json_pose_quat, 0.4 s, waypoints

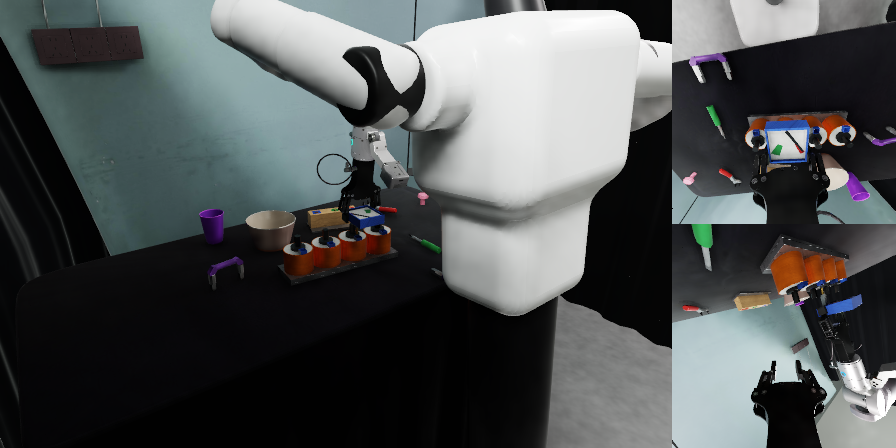R 408 -173 207, 78 61 -15, -56 78 29, 36. L 396 -6 137, 13 0 -99, 4 100 0, 64. Camera -438 532 525, 80 -46 -39, -50 -87 -1
{"right": {"position": [0.408, -0.173, 0.207], "rotation": [0.579, -0.142, 0.743, 0.303], "gripper": 0.036}, "left": {"position": [0.396, -0.006, 0.137], "rotation": [0.067, 0.021, 0.998, 0.001], "gripper": 0.064}}

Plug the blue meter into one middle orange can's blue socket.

{"right": {"rotation": [0.580, -0.141, 0.744, 0.302], "gripper": 0.037}, "left": {"position": [0.394, -0.007, 0.130], "rotation": [0.066, 0.022, 0.998, 0.000], "gripper": 0.024}}
